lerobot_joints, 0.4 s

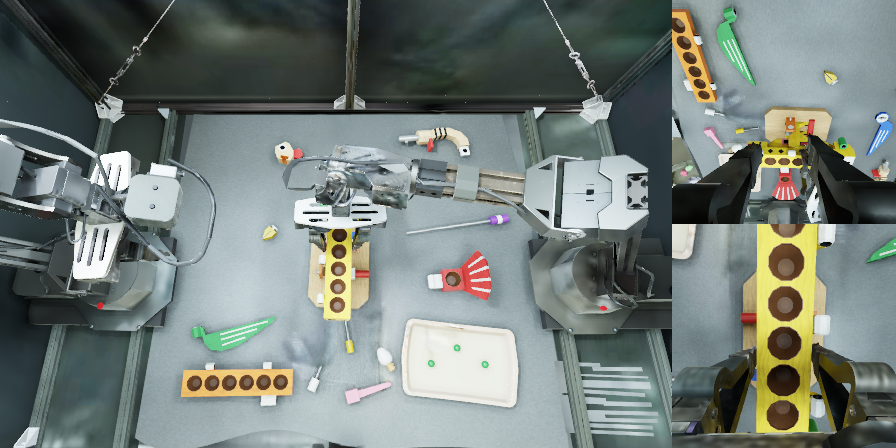R joints -13 31 -24 15 86 77, 46 27 128, -24 0 -97, 0 100 0, 46. L joints 0 -39 18 0 92 -1, 3 272 314, -1 -31 -95, 100 0 -1, 32. Camera -146 29 828, 32 1 -95, 1 -100 0
{"right_j1.pos": -13.3, "right_j2.pos": 31.4, "right_j3.pos": -24.3, "right_j4.pos": 14.5, "right_j5.pos": 85.5, "right_j6.pos": 76.7, "right_grip.pos": 77, "left_j1.pos": -0.2, "left_j2.pos": -38.5, "left_j3.pos": 18.4, "left_j4.pos": -0.2, "left_j5.pos": 91.7, "left_j6.pos": -1.2, "left_grip.pos": 53}

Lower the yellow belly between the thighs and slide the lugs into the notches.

{"right_j1.pos": -12.3, "right_j2.pos": 30.4, "right_j3.pos": -22.9, "right_j4.pos": 14.2, "right_j5.pos": 84.6, "right_j6.pos": 78.2, "right_grip.pos": 0, "left_j1.pos": -0.2, "left_j2.pos": -38.5, "left_j3.pos": 18.4, "left_j4.pos": -0.2, "left_j5.pos": 91.7, "left_j6.pos": -1.2, "left_grip.pos": 54}
